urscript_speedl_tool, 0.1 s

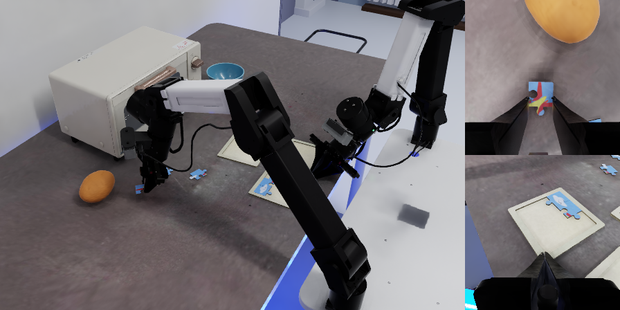R 190 743 887, -72 58 -39, -47 1 88, 0. L -194 723 839, -30 95 -8, -25 1 97, 28. Camera 758, 0 61 80, 100 0 0

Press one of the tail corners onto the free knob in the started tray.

speedl(in_tool([0.000, 0.000, 0.000, 0.00, 0.00, 0.00]), a=5) # right
rq_move(255) # right
speedl(in_tool([-0.214, -0.007, -0.089, -0.21, -0.19, 0.49]), a=5) # left
rq_move(204) # left
